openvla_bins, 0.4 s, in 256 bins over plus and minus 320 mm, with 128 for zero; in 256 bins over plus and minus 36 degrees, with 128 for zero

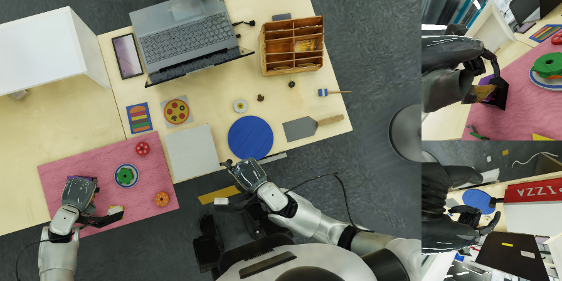R 70 118 1161, -34 -1 94, -53 -83 -20, 70, tips 23 94 133, 19 170 137, 2 107 74, -20 110 78, -39 109 74. L -396 167 1179, -18 5 98, -10 99 -7, 18, tips 56 -116 112, 56 -141 128, 28 -105 68, 7 -114 72, -12 -119 68. Camera 1263, 0 -6 -100

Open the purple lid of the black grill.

128 128 128 128 128 128 203 128 128 128 128 128 128 128 128 128 128 128 128 128 128 128 119 126 109 130 116 119 26 128 128 128 128 128 128 128 128 128 128 128 128 128 128 128
